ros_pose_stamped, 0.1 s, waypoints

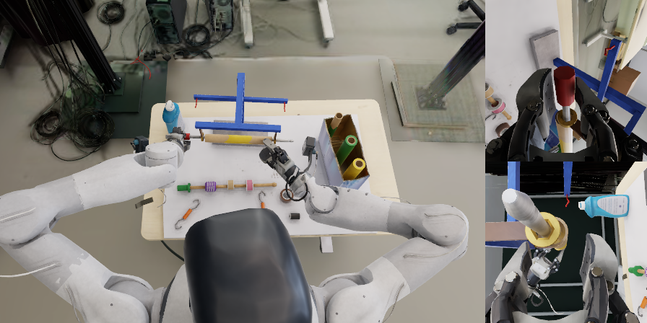R 470 -90 262, 79 62 0, -1 0 -100, 56. L 503 173 269, 70 -5 -71, 71 -4 71, 21. Camera 8 -3 1213, 40 -1 -92, -2 -100 1
right_pose: {position: {x: 0.4704, y: -0.0900, z: 0.2618}, orientation: {x: -0.636, y: 0.312, z: -0.308, w: 0.635}}
right_gripper: {position: 0.0557}
left_pose: {position: {x: 0.5029, y: 0.1729, z: 0.2695}, orientation: {x: 0.673, y: 0.633, z: 0.260, w: 0.280}}
left_gripper: {position: 0.0206}

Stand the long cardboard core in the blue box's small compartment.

right_pose: {position: {x: 0.4866, y: -0.0823, z: 0.2618}, orientation: {x: -0.636, y: 0.308, z: -0.309, w: 0.636}}
right_gripper: {position: 0.0517}
left_pose: {position: {x: 0.5034, y: 0.1731, z: 0.2694}, orientation: {x: 0.674, y: 0.631, z: 0.261, w: 0.281}}
left_gripper: {position: 0.0151}
